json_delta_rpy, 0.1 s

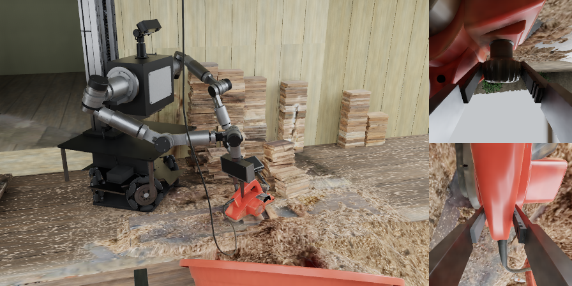R 507 -90 134, 7 15 -99, 89 -46 -1, 29. L 581 62 107, 76 -45 -47, 50 87 -1, 44. Camera 942 -1615 951, -32 88 -34, 94 34 0

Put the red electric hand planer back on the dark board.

{"right": {"position": {"x": 0.8, "y": 0.9, "z": 1.6}, "rotation": {"roll": 0.6, "pitch": -0.6, "yaw": -0.6}, "grip": 0.00}, "left": {"position": {"x": 0.7, "y": -0.9, "z": 1.3}, "rotation": {"roll": -0.1, "pitch": -1.2, "yaw": -0.2}, "grip": 0.00}}
